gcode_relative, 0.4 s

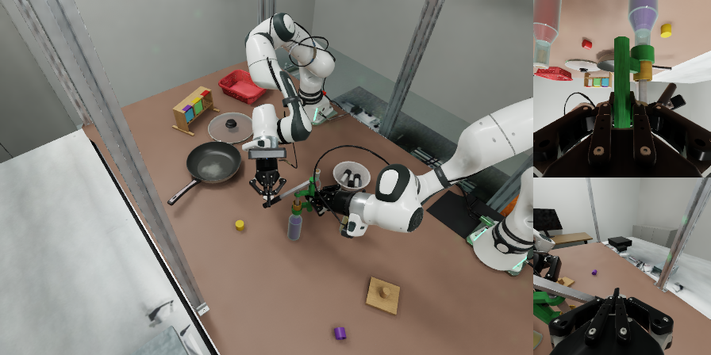R 643 -38 251, 49 74 -46, 84 -55 2, 0. L 512 23 255, 19 -86 -47, 97 23 -3, 21. Camera 1019 443 1100, -39 -52 -76, -80 61 0

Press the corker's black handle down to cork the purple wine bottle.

T1 G91 G1 X4.1 Y-3.7 Z6.4 A-0.1 B0.4 C0.3 S0.2
T2 G91 G1 X-0.4 Y-0.5 Z2.8 A0.0 B0.0 C0.0 S0.0
